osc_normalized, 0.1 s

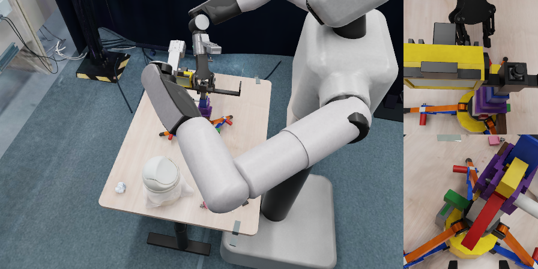R 378 -187 208, -21 71 -67, 86 46 21, 38. L 404 30 344, -7 -47 -88, -100 -2 9, 40. Camera 214 696 1121, 11 -59 -80, -98 -19 0

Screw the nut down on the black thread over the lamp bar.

[0.015, -0.038, -0.081, -0.072, -0.038, 0.050, -0.11, 0.000, 0.000, 0.000, 0.000, 0.000, 0.000, -0.15]
